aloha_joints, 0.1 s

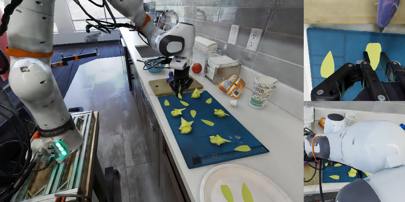R joints 23 20 -12 -118 6 137 95, 576 117 29, -3 1 -100, 100 2 -3, 24. Camera 289 -535 451, 17 82 -55, 97 -22 -4
[0.407, 0.357, -0.218, -2.057, 0.112, 2.393, 1.661, 0.27]

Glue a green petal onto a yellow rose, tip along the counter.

[0.417, 0.370, -0.221, -2.063, 0.096, 2.434, 1.673, 0.00]
